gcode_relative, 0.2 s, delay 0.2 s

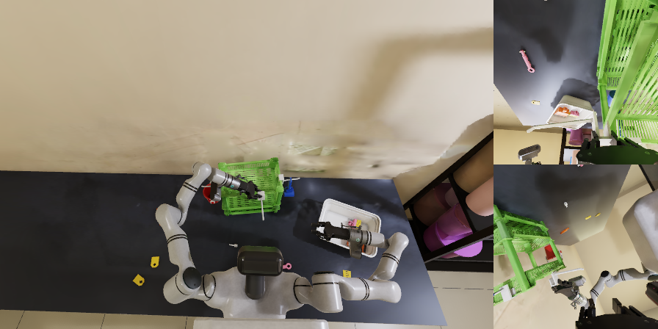R 249 -254 360, 17 98 -4, -91 18 39, 35. L 419 -16 335, 2 -75 -67, 100 7 -6, 23. Camera -126 14 1422, 54 2 -84, 3 -100 -1

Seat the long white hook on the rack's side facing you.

T1 G91 G1 X0.0 Y0.0 Z0.0 A0.0 B0.0 C0.0 S35.5
T2 G91 G1 X-1.9 Y-1.9 Z-0.5 A-0.1 B0.1 C-0.1 S0.0
